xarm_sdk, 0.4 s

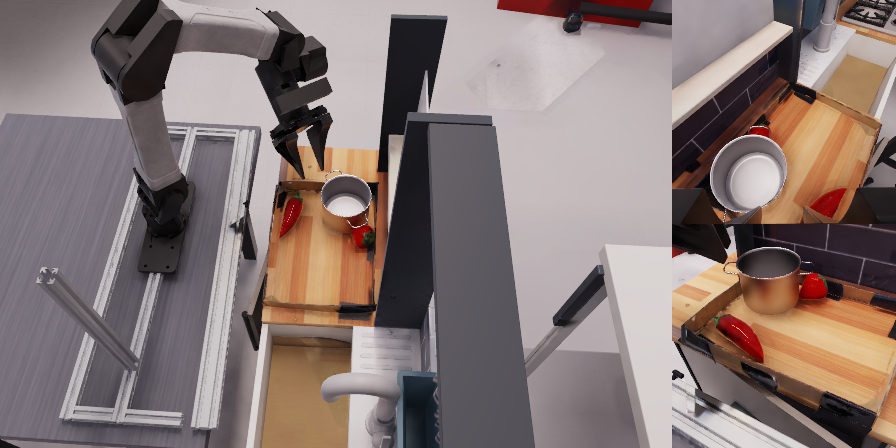R 265 81 108, 46 -69 -56, -83 -56 1, 37. Camera 341 -543 934, -2 53 -85, 100 6 1
arm.set_servo_cartesian([264.6, 81.3, 108.3, 179.2, -55.6, -55.5])
arm.set_gripper_position(423)

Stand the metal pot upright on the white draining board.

arm.set_servo_cartesian([286.2, 49.4, 91.0, 178.6, -55.5, -54.9])
arm.set_gripper_position(432)
